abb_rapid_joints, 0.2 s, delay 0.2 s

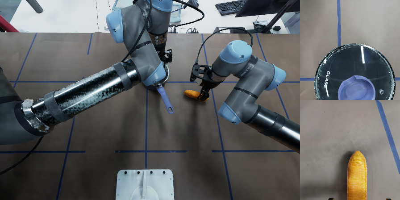R joints 43 -67 94 -82 119 -16, 502 -300 71, 0 0 -100, 95 -32 0, 77. L joints -41 -163 -53 -92 -118 -58, 605 -51 162, -1 0 -100, -2 -100 0, 87. Camera 226 -18 695, 35 -1 -94, -1 -100 1
T_ROB_R: MoveAbsJ [43.2,-66.6,94.3,-82.4,118.5,-16.3], vmax, fine, tool0;
T_ROB_R: g_MoveTo 77.0;
T_ROB_L: MoveAbsJ [-40.5,-163.3,-53.2,-91.8,-117.8,-58.2], vmax, fine, tool0;
T_ROB_L: g_MoveTo 86.9;

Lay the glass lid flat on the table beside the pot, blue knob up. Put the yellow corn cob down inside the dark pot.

T_ROB_R: MoveAbsJ [42.5,-65.9,92.8,-81.2,118.1,-15.2], vmax, fine, tool0;
T_ROB_R: g_MoveTo 76.8;
T_ROB_L: MoveAbsJ [-40.6,-163.9,-50.9,-93.6,-117.8,-58.2], vmax, fine, tool0;
T_ROB_L: g_MoveTo 87.6;
